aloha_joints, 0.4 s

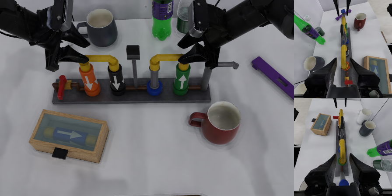R joints 13 119 -95 45 66 -98, 419 -81 179, 5 68 -73, 100 1 7, 36. L joints -3 109 -86 -45 66 108, 411 152 188, 13 -65 -75, -99 -2 -15, 34. Camera -23 -13 719, 50 3 -86, 2 -100 -2
[-0.050, 1.910, -1.504, -0.782, 1.150, 1.887, 0.35, 0.223, 2.073, -1.659, 0.789, 1.149, -1.719, 0.36]

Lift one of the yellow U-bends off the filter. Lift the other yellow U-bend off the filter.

[-0.050, 1.910, -1.505, -0.782, 1.150, 1.884, 0.36, 0.227, 2.071, -1.672, 0.805, 1.165, -1.728, 0.36]
